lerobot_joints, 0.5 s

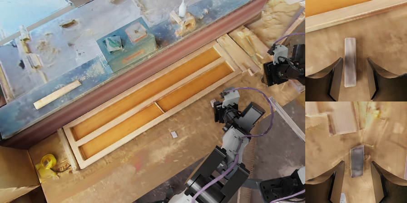R joints -15 117 78 -21 -14 -22, 454 -318 30, 53 12 -84, 19 -98 -1, 46. L joints -52 116 66 -1 -44 -40, 361 -63 35, 83 7 -56, 9 -100 0, 41. Camera 135 205 899, 34 1 -94, -18 -98 -8
{"right_j1.pos": -14.6, "right_j2.pos": 117.0, "right_j3.pos": 78.1, "right_j4.pos": -21.0, "right_j5.pos": -14.2, "right_j6.pos": -21.5, "right_grip.pos": 53, "left_j1.pos": -51.7, "left_j2.pos": 116.2, "left_j3.pos": 66.4, "left_j4.pos": -0.6, "left_j5.pos": -43.9, "left_j6.pos": -40.1, "left_grip.pos": 48}

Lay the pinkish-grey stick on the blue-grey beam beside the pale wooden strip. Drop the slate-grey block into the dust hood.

{"right_j1.pos": -14.4, "right_j2.pos": 117.5, "right_j3.pos": 75.7, "right_j4.pos": -16.9, "right_j5.pos": -13.8, "right_j6.pos": -21.3, "right_grip.pos": 53, "left_j1.pos": -51.6, "left_j2.pos": 116.8, "left_j3.pos": 64.1, "left_j4.pos": 0.9, "left_j5.pos": -43.5, "left_j6.pos": -40.5, "left_grip.pos": 49}
